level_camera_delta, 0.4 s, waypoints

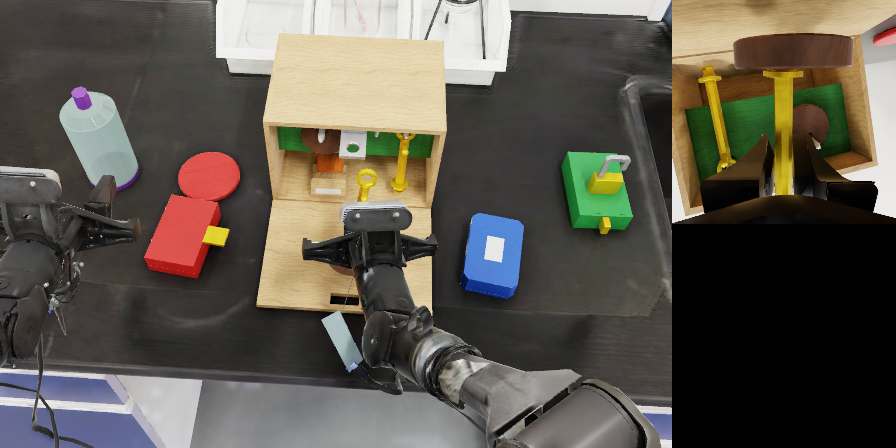R 31 708 504, -17 26 95, -98 -17 -13, 11. L -290 599 465, 7 29 95, -100 -1 8, 42. Camera 816, 0 82 57, 100 0 0

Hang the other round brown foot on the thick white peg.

R516473492474503530489 L500500500500500500499
